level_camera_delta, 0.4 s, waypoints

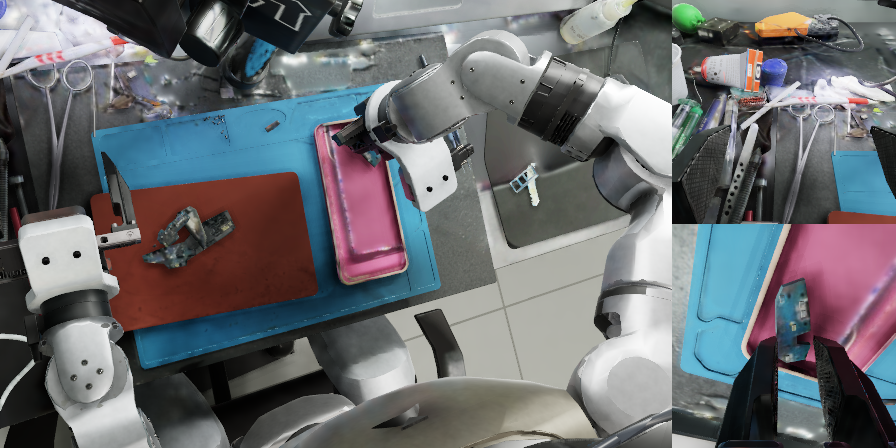R 268 686 140, 0 100 0, -82 0 -57, 18. L -29 610 79, -20 33 92, 98 -2 21, 82. Camera 702, 33 94 6, 94 -33 0

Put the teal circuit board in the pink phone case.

R501502499499500499482 L500500500
